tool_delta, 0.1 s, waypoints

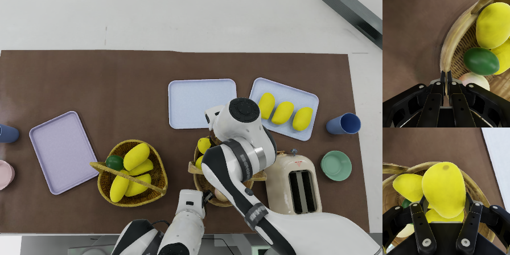R 96 768 42, -10 97 -20, 39 23 89, 63. L 55 776 -131, 24 95 22, 70 -33 63, 6. Camera 851, 2 99 16, 100 -2 0

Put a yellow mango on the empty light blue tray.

R503501500500499502461 L499500500500500500494
